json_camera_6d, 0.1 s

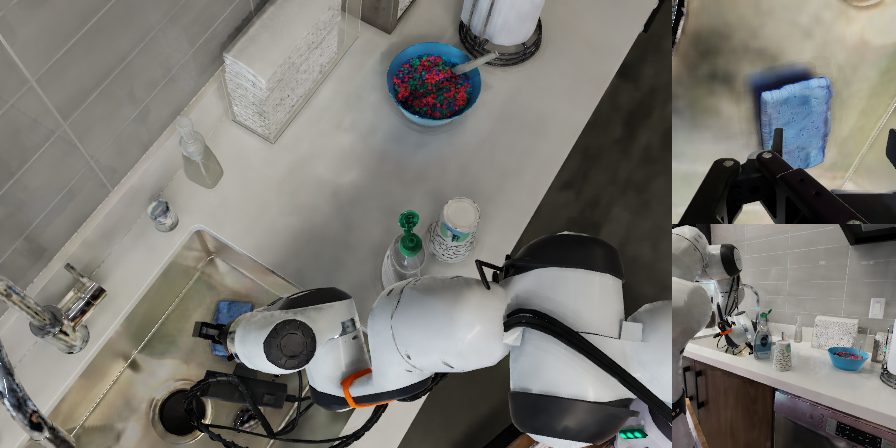R -201 204 1174, -41 13 90, -89 -26 -37, 75. Camera 1062, 0 -39 -92
{"arm": {"position": [-0.201, 0.204, 1.174], "rotation": [-0.187, 0.956, -0.224, -0.891, -0.261, -0.371], "gripper": 0.075}}

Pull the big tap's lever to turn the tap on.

{"arm": {"position": [-0.194, 0.195, 1.136], "rotation": [-0.189, 0.956, -0.226, -0.887, -0.265, -0.378], "gripper": 0.075}}
